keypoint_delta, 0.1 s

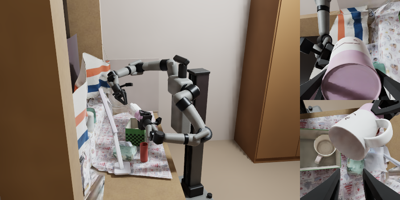R -165 621 1641, 51 79 -35, -19 -29 -94, 31. L -65 677 1563, -48 -18 86, -19 98 11, 65. Base. Camera 930, 0 34 94, 100 0 0

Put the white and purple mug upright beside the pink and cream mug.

R491502502515488493507484486 L502502505499453491490532500 B500500500
